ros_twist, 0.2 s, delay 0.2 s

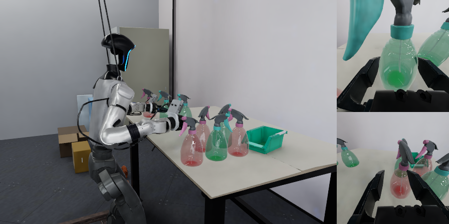R 260 -218 138, 97 23 -6, 23 -97 0, 51. L 382 291 77, 98 -17 -13, -17 -99 2, 74. Camera -276 -1116 409, 42 88 -22, 90 -43 0

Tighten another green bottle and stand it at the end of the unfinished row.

right_twist: {linear: {x: 0.022, y: 0.187, z: 0.043}, angular: {x: -0.05, y: 0.04, z: 1.10}}
right_gripper: {position: 0.052}
left_twist: {linear: {x: -0.046, y: -0.077, z: 0.055}, angular: {x: 0.04, y: 0.03, z: -0.46}}
left_gripper: {position: 0.033}
